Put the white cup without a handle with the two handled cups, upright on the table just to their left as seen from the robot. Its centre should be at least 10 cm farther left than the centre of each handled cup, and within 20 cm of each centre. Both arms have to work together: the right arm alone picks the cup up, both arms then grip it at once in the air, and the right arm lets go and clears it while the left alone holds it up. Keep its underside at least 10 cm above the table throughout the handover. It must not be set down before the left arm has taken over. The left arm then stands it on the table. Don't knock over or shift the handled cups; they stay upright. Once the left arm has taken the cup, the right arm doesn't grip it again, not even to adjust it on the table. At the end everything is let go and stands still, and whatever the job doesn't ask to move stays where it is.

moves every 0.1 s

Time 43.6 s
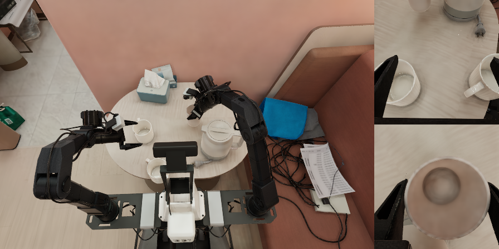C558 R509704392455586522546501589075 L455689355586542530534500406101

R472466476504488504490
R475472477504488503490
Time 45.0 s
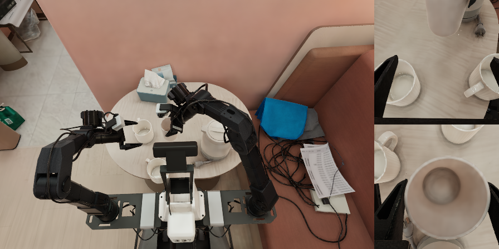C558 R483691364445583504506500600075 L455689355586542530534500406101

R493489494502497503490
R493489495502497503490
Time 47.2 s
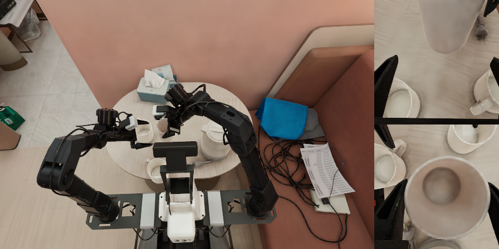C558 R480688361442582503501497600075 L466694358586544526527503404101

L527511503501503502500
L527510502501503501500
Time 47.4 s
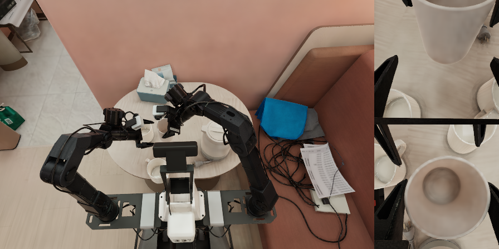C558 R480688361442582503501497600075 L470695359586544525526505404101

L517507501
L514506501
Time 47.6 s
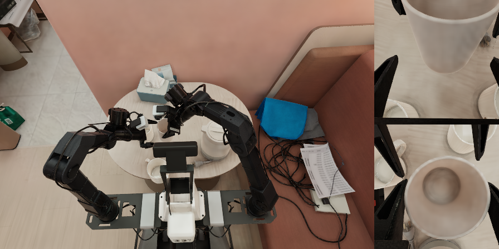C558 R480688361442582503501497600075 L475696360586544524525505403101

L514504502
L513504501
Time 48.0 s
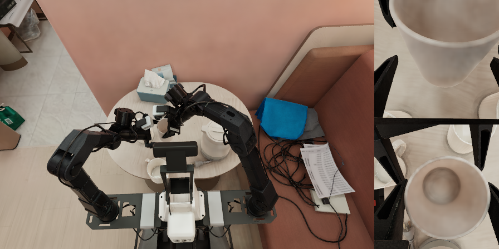C558 R480688361442582503501497600075 L479697361586544524524504403101

L508502502
L508502502
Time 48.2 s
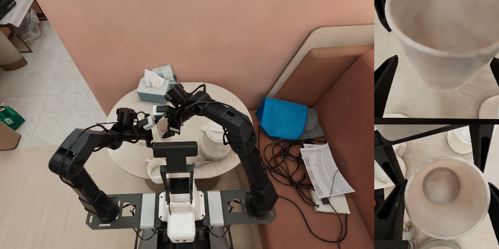C558 R480688361442582503501497600075 L481698361586545524524504403101

L508501502
L507501501
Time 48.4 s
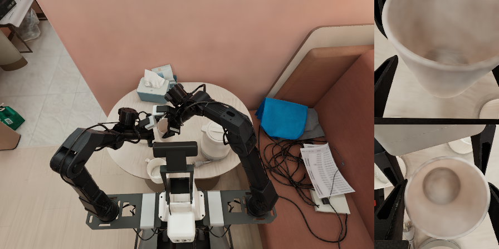C558 R480688361442582503501497600075 L482698361586545524524504403101

L504501501500501500460
L502500501500501500460
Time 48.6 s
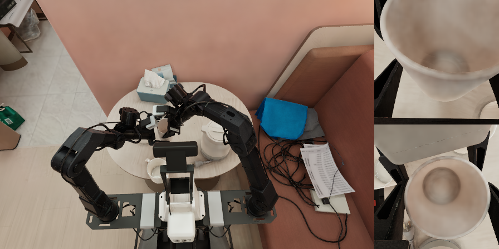C558 R480688361442582503501497600075 L483698361586545523524504403079

L500501501499500501471
L500500501500500500488
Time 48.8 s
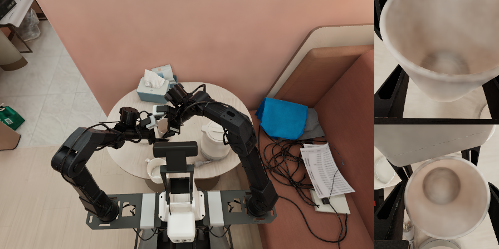C558 R480688361442582503501497600075 L483698362586545523524504403071

L500500501500500500488
L500501500500499500488
hold
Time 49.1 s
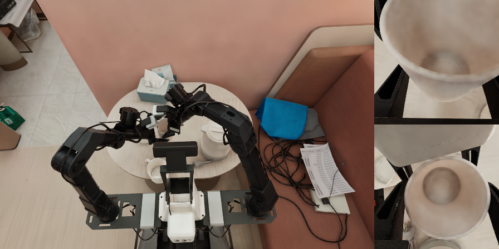C558 R480688361442582503501497600075 L483698362586545523524504403071

hold
hold
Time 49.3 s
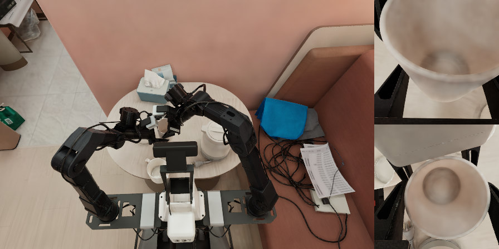C558 R480688361442582503501497600075 L483698362586545523524504403071

hold
R500500500500499500527
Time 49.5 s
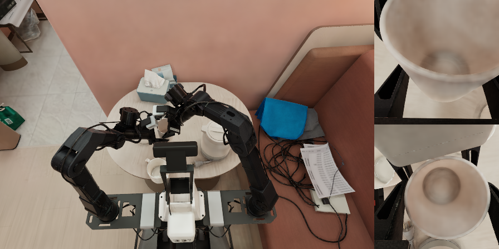C558 R480688361442581503501497600079 L483698362586545524524504403071

R500500500500499500527
R500501501500500499519
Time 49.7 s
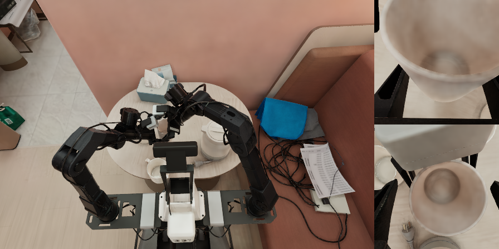C558 R479687361441581503500497600099 L483700362586546524525503403071

R500502501 L500498500
R500502501 L500497500
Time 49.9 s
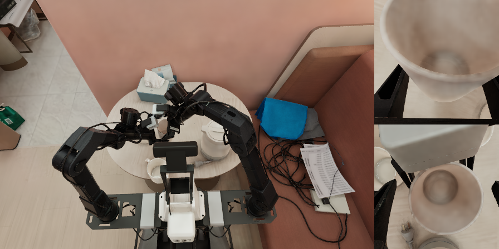C558 R479686361441580503500497600100 L483700362586546523525503403071

R501503499 L500497500
R500503500 L500498500
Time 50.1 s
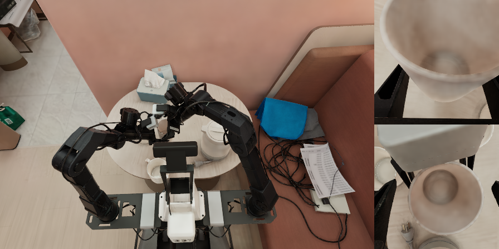C558 R479686361441581503500497600100 L483699362586546523525503403071

R507498500
R514494500500501500500
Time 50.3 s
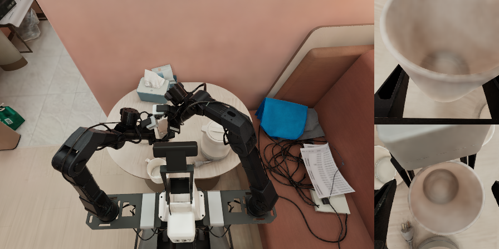C558 R480686361442581503500497600100 L483699362586546523525503403071

R525488499 L492500498
R533481499 L484502496
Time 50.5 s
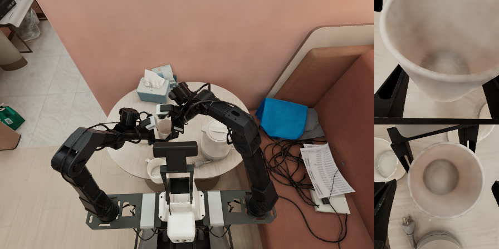C558 R485684361442581503500497600100 L482699361586545523524504403071

R530482500 L483503496499500500490
R528484499 L476506494498499500490
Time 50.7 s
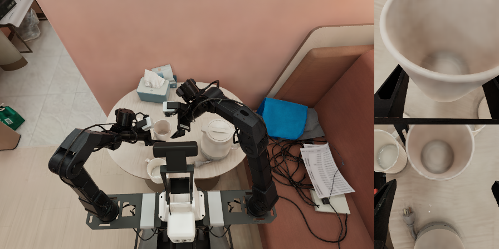C558 R490681361441581503500496600100 L478699360587544522523504403071

R528486499 L468507491498499499490
R530486499 L462506491498498499490
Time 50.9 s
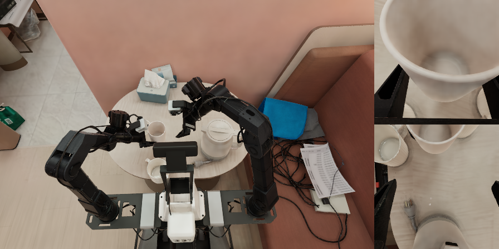C558 R495679361442581503500497600100 L472700358587543522523504403071

R520489500 L475506494498498500490
R514492500 L476506494498497499490
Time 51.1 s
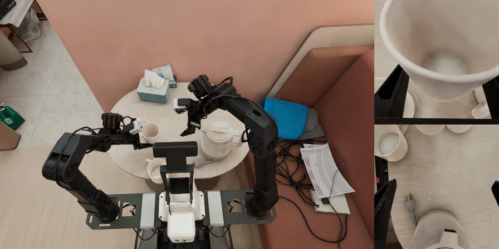C558 R499677361441581504501496600100 L467701357587544523525502403071

R511494499 L470507491
R512495500 L462510490497497499490
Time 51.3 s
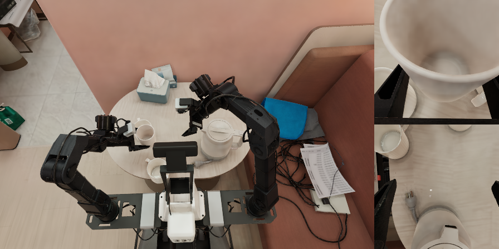C558 R500676361442581503500497600100 L462701355588542524524505403071

R509495500 L474507493496498499490
R505496500 L475508493497498499490
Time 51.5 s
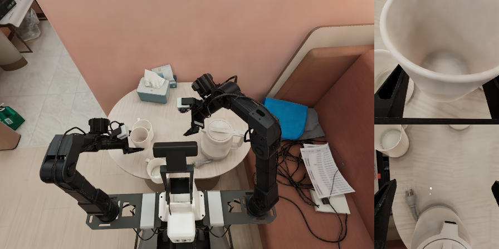C558 R502675361442581503501496600100 L455703353588541524525503403071

R503498500 L470509492
R502499500 L464512492496497499490
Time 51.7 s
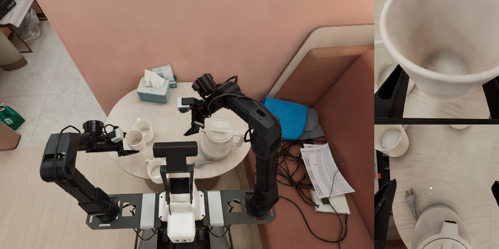C558 R502675361442581503501496600100 L449704351588541524524506403071

R502499500 L476509496495497498490
L477512496495497498490
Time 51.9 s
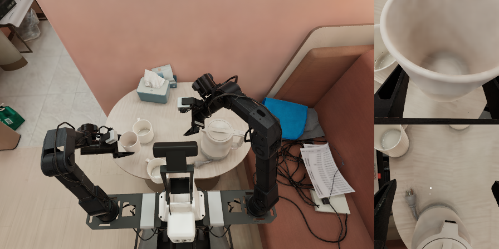C558 R502675361441581503501496600100 L445706350588541525526504403071

L473516493497499498490
L468520492494497497490
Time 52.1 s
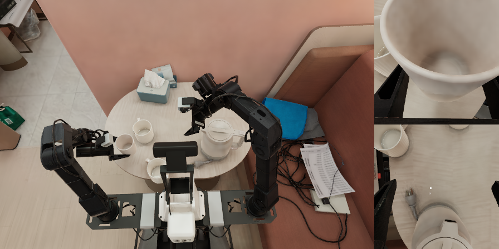C558 R502675361441581503501496600100 L439709348588540525525505403071

L478514494494497497490
L482518495494497497490
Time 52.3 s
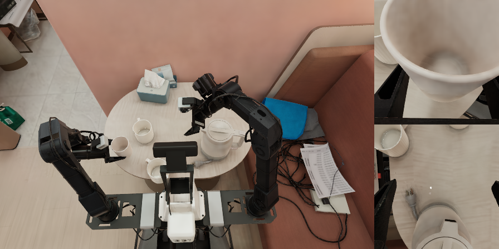C558 R503675361441581503501496600100 L435712347588539526527503404071

L481524494497499498490
L480529493495498498490
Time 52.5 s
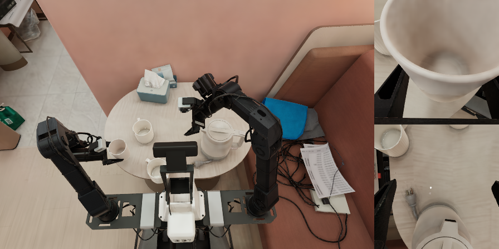C558 R503675361441581503501496600100 L431717346588539526527504404071

L486521494495498497490
L492518495496499497490
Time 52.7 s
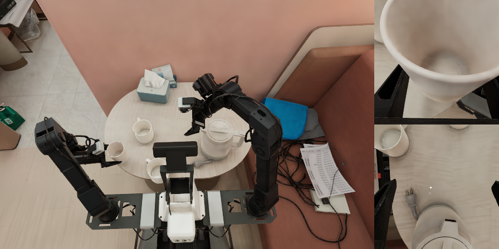C558 R503675361441581503501496600100 L428721345588539526528502404071

L496518496497499498490
L497517497497499499490
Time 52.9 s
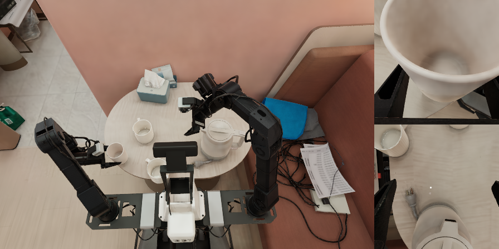C558 R503675361441581503501496600100 L427725346588539527528503404071

L498514496497500498490
L500510495497500498490
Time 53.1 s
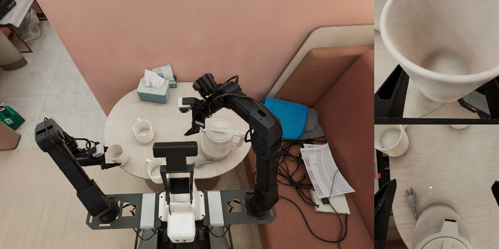C558 R503675361441581503501496600100 L426727346588539527528503404071

L500509496497500498490
L500508496
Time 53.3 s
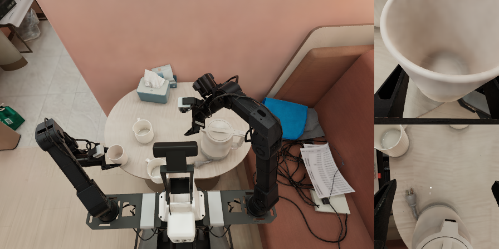C558 R503675361441581503501496600100 L426729345588538527528502404071

L500507496497500498490
L500507496
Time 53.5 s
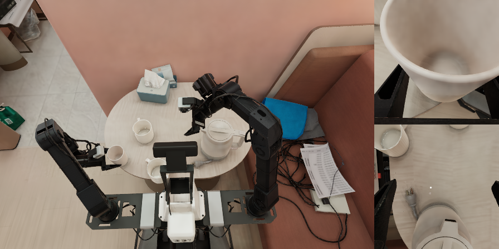C558 R503675361441581503501496600100 L426730345589538526528502404071

L500507496
L500504496
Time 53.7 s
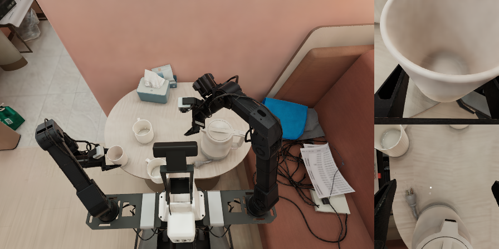C558 R503675361441581503501496600100 L425731345589537527529501404071

L501503496
L501503496
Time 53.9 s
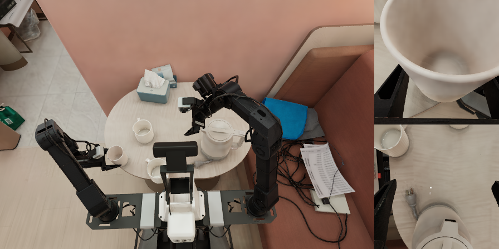C558 R503675361441581503501496600100 L425731345589537527529501404071

L501503496
L501503496
L502503496
L501503496
L501503497
L501503497
L501503497
